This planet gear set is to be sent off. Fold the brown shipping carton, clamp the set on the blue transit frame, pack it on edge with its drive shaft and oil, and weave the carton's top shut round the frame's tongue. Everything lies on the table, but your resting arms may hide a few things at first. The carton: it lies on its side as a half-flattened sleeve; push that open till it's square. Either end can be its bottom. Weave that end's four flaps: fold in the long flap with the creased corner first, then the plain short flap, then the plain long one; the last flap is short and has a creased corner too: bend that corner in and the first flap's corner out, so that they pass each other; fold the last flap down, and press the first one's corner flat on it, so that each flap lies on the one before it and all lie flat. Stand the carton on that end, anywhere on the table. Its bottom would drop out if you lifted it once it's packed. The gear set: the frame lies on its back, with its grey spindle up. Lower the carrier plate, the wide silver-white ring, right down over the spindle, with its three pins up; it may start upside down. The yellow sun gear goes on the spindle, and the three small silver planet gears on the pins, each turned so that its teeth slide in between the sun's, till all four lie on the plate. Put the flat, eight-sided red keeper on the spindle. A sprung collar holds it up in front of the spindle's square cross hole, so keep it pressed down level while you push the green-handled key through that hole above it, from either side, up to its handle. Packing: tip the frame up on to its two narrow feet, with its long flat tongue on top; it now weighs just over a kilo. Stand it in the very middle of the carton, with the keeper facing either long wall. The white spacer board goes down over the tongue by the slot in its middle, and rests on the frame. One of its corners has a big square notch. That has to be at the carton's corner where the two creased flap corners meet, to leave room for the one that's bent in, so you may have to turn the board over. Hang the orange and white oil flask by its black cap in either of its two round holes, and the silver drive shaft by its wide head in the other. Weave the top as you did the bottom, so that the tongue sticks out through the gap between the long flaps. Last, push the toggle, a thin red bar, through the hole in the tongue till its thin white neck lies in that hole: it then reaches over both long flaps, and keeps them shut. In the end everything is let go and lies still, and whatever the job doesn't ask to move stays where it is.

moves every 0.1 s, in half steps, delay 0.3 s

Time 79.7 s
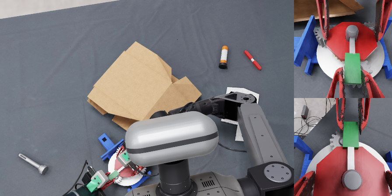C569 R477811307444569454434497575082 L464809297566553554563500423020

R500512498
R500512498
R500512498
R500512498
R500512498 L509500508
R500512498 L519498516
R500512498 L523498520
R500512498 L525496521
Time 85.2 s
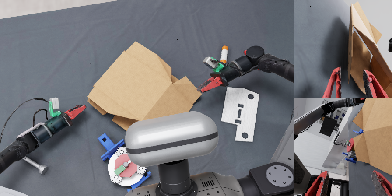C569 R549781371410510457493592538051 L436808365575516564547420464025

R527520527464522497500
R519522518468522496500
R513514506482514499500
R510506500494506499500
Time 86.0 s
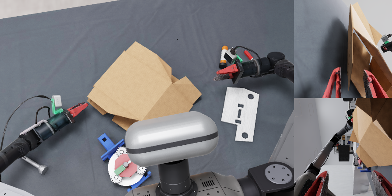C569 R560785382403500477500600500051 L437807365576515563547419463025

L514500513
L526500525502498502500
L542504538
L553506542
L561508546
L563506544
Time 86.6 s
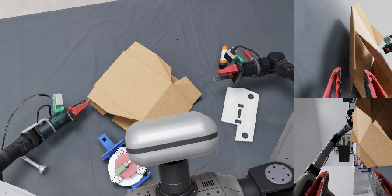C569 R560785382403501478501600500051 L440808369575516565548421463025

L553504534
L542502524
L522502512500500500476
L511500506500500500476
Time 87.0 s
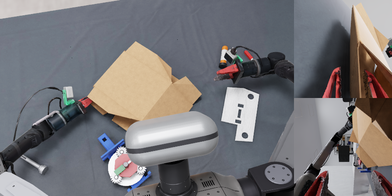C569 R560786382403501478501600500051 L448809376575516564548420463025

L504500503500500500489
hold
hold
hold
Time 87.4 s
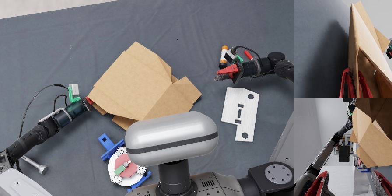C569 R560786382403501478501600500051 L452810378575515564548420463003

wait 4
L504492499505502507499
L511484498512502514499
L522480504516508521499
L531480508518514522498
L543480522524522525498
L553480530526528525498
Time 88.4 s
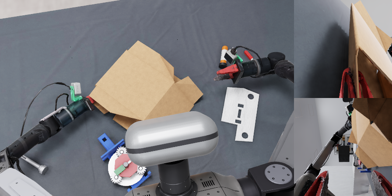C569 R560786382403501478501600500051 L455808379575517564553426458003

L570478538528534524498
L578478539528536524498
L587480537531538520498
L591482533531540518498
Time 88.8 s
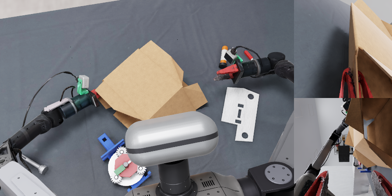C569 R560786382403501478501600500051 L462805384582521553555443438003

L596484528532540516498
L599486525534540516498
L593488515534536514498
L584490508532532512498
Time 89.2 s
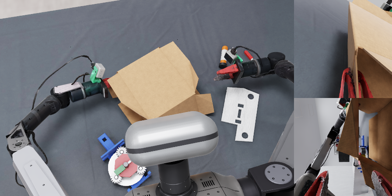C569 R560786382403501478501600500051 L472802390589524539546462420003

L568492496529524509498
L554494494529518507498
L531502485525512507498
L513508482521506506498
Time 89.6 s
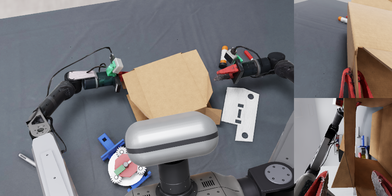C569 R560786382403501478501600500051 L488800393594526523527487405003

L498510487513502505498
L489512494
L489512496
L490510498
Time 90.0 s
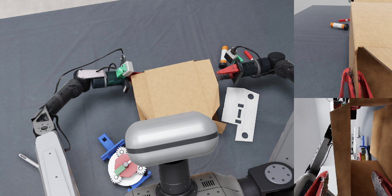C569 R560786382403501478501600500051 L494799391595525521521502402003

L494508497
L494508497
L494506499
L496506499
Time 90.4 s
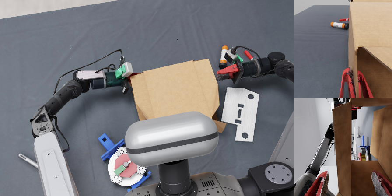C569 R560786382403501478501600500051 L493799391594525521521503402003

hold
hold
hold
hold
